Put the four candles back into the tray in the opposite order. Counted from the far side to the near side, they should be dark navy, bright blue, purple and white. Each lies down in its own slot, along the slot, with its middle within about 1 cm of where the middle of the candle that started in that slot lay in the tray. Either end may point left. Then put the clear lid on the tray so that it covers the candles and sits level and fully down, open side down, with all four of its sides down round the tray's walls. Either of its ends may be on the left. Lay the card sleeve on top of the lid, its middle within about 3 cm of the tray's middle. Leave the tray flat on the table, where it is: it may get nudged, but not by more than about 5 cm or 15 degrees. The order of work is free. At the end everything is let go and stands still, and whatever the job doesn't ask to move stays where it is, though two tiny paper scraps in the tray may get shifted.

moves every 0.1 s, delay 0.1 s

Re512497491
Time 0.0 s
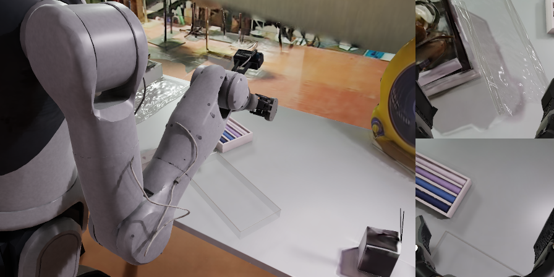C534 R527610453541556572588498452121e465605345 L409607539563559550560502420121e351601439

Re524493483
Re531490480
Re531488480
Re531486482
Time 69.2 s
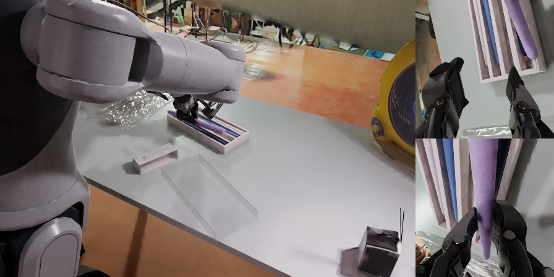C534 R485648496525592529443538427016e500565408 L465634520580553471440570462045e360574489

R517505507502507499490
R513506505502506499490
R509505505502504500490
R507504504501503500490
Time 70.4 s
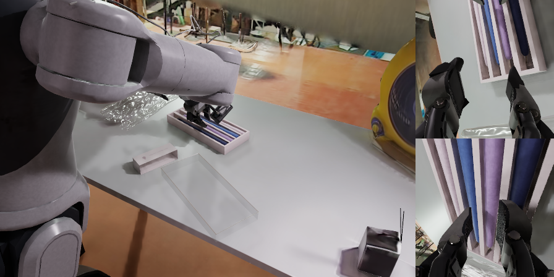C534 R494652499530591530436542436028e498566408 L465634520580553471440570462045e360574489

hold
R500495500500500500506
R500490500500500500506
R500492500
R501496501
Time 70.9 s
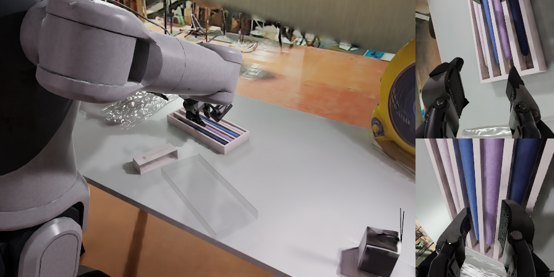C534 R493650498530591529436542436033e498566408 L465634520580553471440570462045e360574489

hold
hold
R491499493499500502491
R481499486497500504491
R476500483496500504493
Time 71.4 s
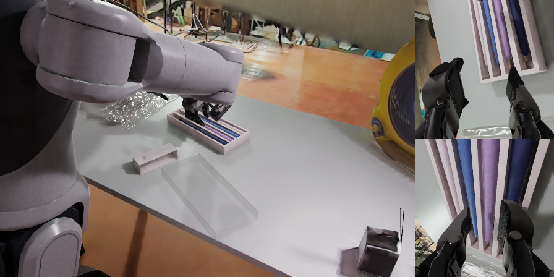C534 R490649496528592527435539435026e499566408 L465634520580553471440570462045e360574489

R476501483496500504500
R485506490498500503500
R495512498
R501513500
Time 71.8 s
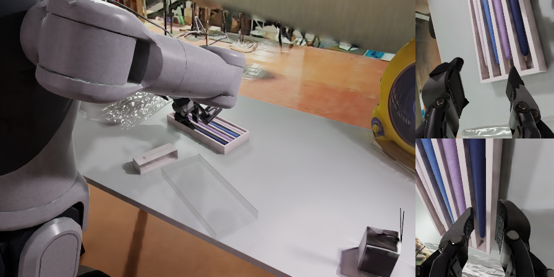C534 R484652492524594524433534434024e499567407 L465634520580553471440570462045e360574489

R500512500
R500508501500500500476
R500506501500500500476
R500503501500500500487
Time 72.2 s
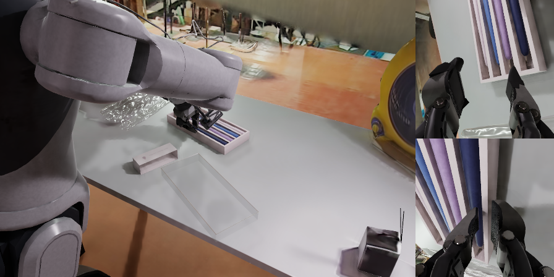C534 R485655492524594524433534434011e498569407 L465634520580553471440570462045e360574489

R500502501500499500493
R500501500500499500493
R500500500500500500494
R499500495
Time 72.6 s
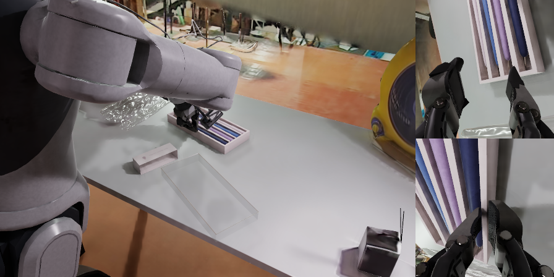C534 R485655492524594524433534434008e498569407 L465634520580553471440570462045e360574489

R500500491500499500494
R501500489
R502500489500498499494
R501500493
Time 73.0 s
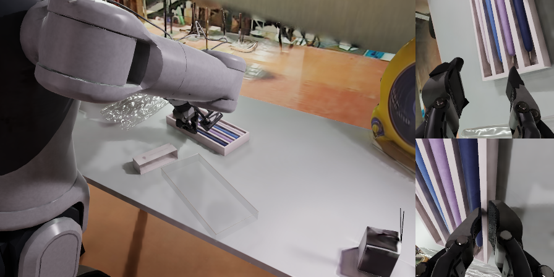C534 R484655489523594524434534433008e500569405 L465634520580553471440570462045e360574489

R501500497
R501500500500500500514
R501500500500501500514
R501500500500501500511
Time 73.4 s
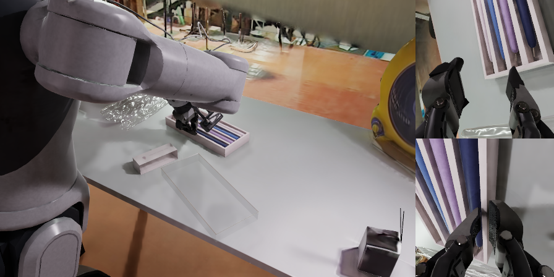C534 R484655488524594524435534432018e501569404 L465634520580553471440570462045e360574489

hold
hold
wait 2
R500494500
R500489499
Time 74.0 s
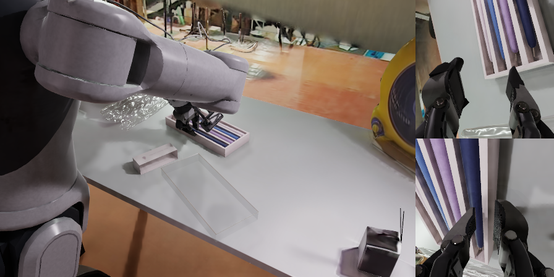C534 R484654488524594524435534432020e501568404 L465634520580553471440570462045e360574489

R500485501501499500514
R502486501501499500514
R513483498498500501509
R524480494495500502500
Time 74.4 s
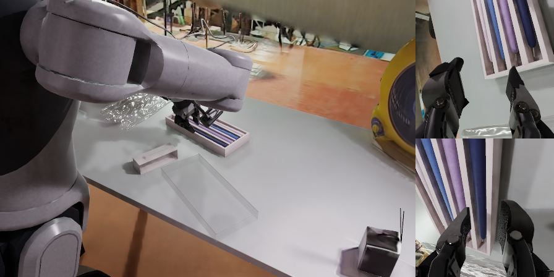C534 R484650487523594524435533432032e503567403 L465634520580553471440570462045e360574489

R534488491494501502540
R536499488493501502540e512487495
R534506486492501502540e509490497
R536505487492501501540 L503497504503498501500
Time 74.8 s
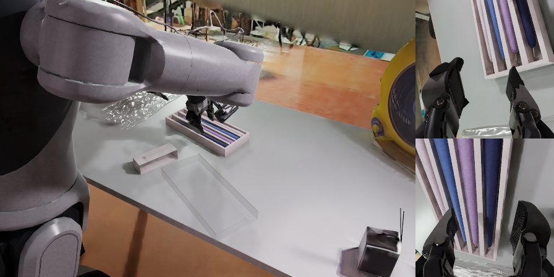C534 R497647482519597513434522429076e508562401 L465634520580553471440570462045e360574489

R535506487493501502540 L506495508505496501500
R532506487493501502531 L507494508506496500500
R521504492496501501515 L504497504503498500500
R509505498499501500505 L505496506504496501500
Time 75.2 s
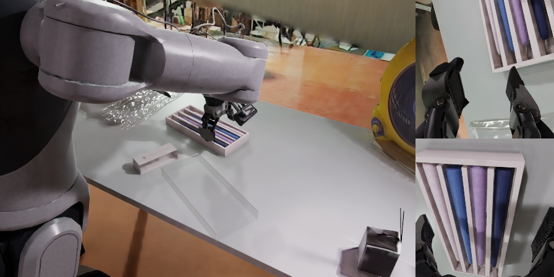C534 R508650477516599504432514428119e509561400 L468633523581555479441572464045e359574489

R501508500 L508494511507494501500
R500506499 L507493506505496500500
R499503499 L506501500
L507507499
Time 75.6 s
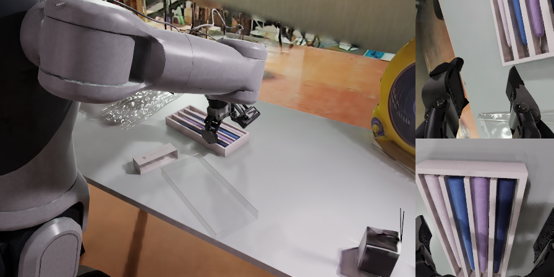C534 R508651477516599504432514428120e509561400 L470632526581557487442574465045e359575488

L508508498
L505504498
Re500495503 L504503499
Re500494503 L505504499
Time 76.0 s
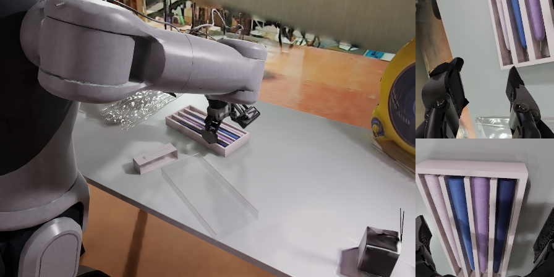C534 R508652477515599504432513428120e509561401 L472634525581557487442573464045e361575488

L506505498
R500499502 L506505498
L506504499
L504502499
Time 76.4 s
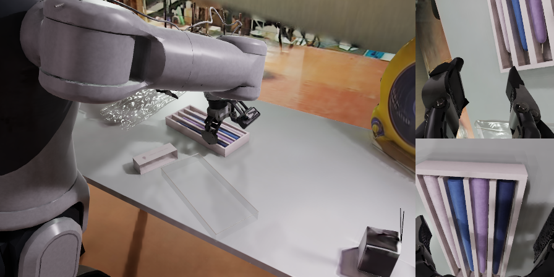C534 R508652477516599504432514428120e509560401 L474636525581557487442573464045e363576487

L502500499
hold
hold
R501511502 L503501500
R501522503 L505502501
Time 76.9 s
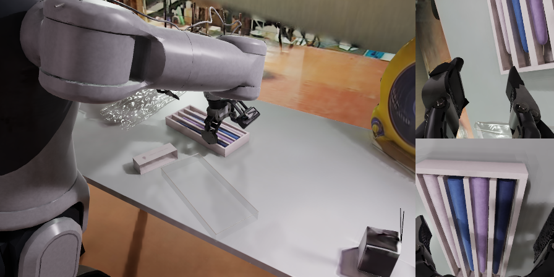C534 R509652478516599504432514428120e509560401 L474636525581557487442573464045e364576487

R499523500 L504502500
R498517498
R497510500
R495507500
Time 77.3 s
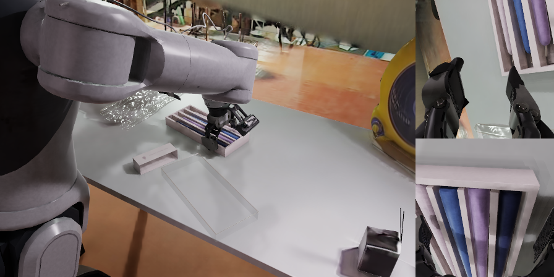C534 R509659478516599504432514428120e505563403 L475637525581557487442573465045e366575487

R491504504
R489502507
R487502508
R488502507
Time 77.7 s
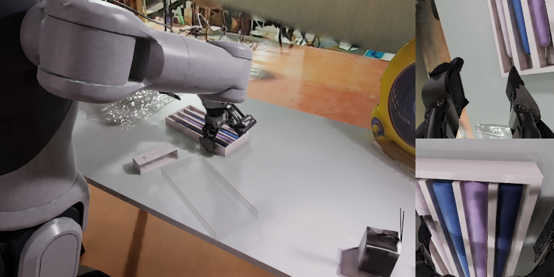C534 R506660481517598504432515428121e503564406 L475637525581557487442574465045e366575487

R490502505
R493502503
R493502502
R492502503
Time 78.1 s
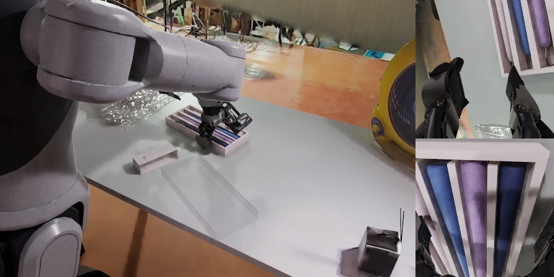C534 R504660483517598504432515428121e500564408 L475637525581557487442574465045e366575487

R491502504
R490502504
R493502502
R495502500
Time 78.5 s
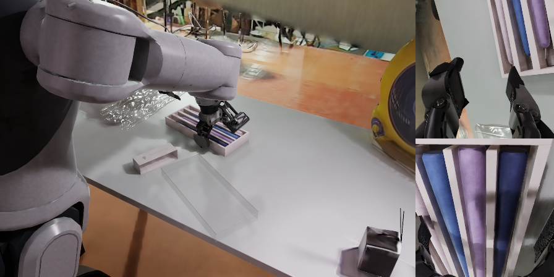C534 R502660484517598504432515428121e498564409 L475637525581557487442574465045e366575487

R497502499
R497502499
R497502499
R497502499
R497502499
R497502499
R497502499
R493502503
R489502507499499501500
R486502509
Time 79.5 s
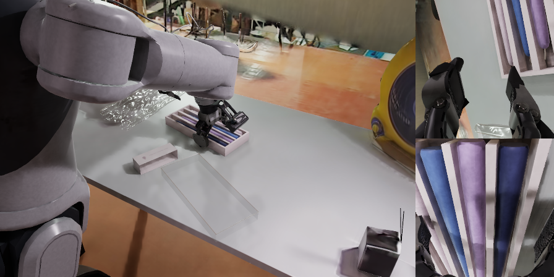C534 R502660486517598504432515428121e497565410 L475637525581557487442574465045e366575487

R484502509
R490496506
R496488503
R515475498506498495500
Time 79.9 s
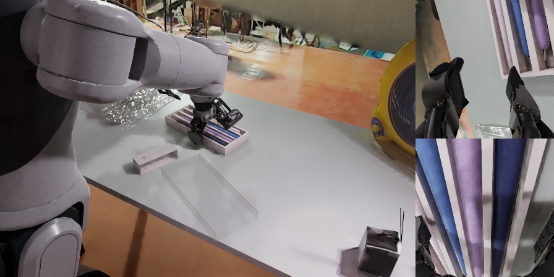C534 R497659489516599503432513427121e496563411 L475637525581557487442574465045e366575487

R531466495512498490500
R539468494513498488500
R538473498512498488500
R532483508512498488500
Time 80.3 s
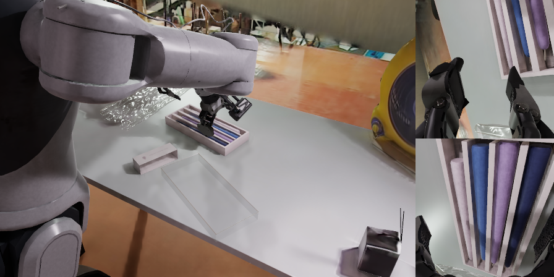C534 R509646489531593521438536430121e507559404 L475637525581557487442574465045e366575487

R530490516513499488500
R526494519512499488500
R523495516510498490500
R516497511507499493500e499507497
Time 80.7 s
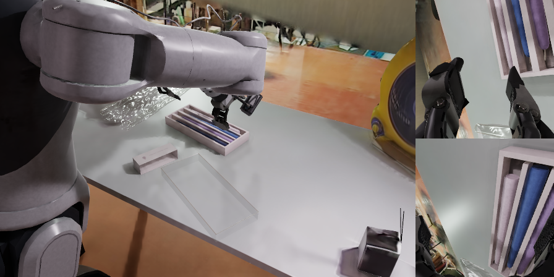C534 R521642496545581537448558437121e510558401 L475637525581557487442574465045e366575487

R513498509506499494500e499508497
R512499508506500495500
R512499506505500496500
R510500505503500496500
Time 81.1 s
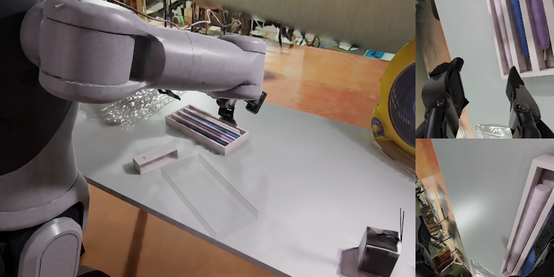C534 R526640500550574544453567442121e509560401 L475637525581557487442574465045e366575487

R508500504503500497500
R506500504503499497500
R503500502
R501504500
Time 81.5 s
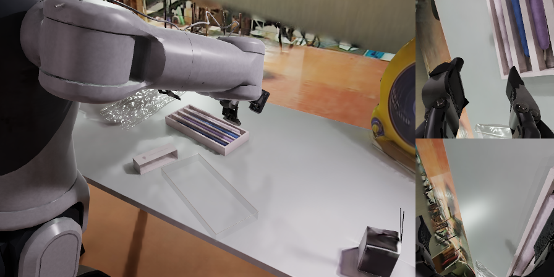C534 R528640502553570547456570444121e509561401 L475637525581557487442574465045e366575487

R500507500
R500509499
R500506499
R500503499
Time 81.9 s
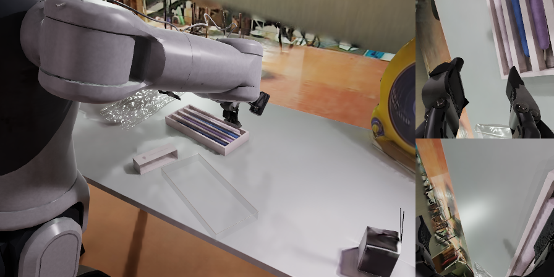C534 R528642501553570547456570444121e508562401 L475637525581557487442574465045e366575487

hold
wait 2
R502505499
R504509498
R502510495
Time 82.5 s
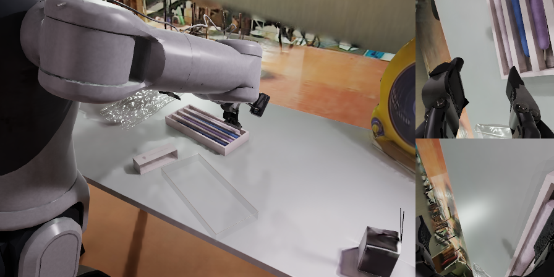C534 R529644501553570547456571444121e508562401 L476637525581557487442574465045e366575487

R498510494
R496512492
R495515490
R497514488
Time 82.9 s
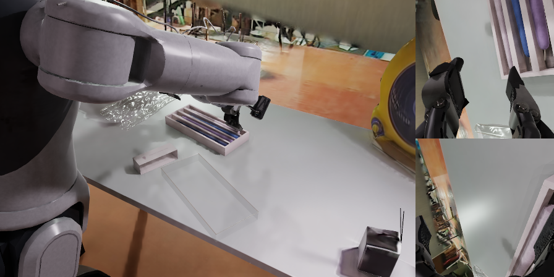C534 R529644501554569549457572446121e508563401 L476637525581557487442574465045e366575487

R500514486497500501500
R502514485497500501500
R504514484496500501500
R504514485496500501500
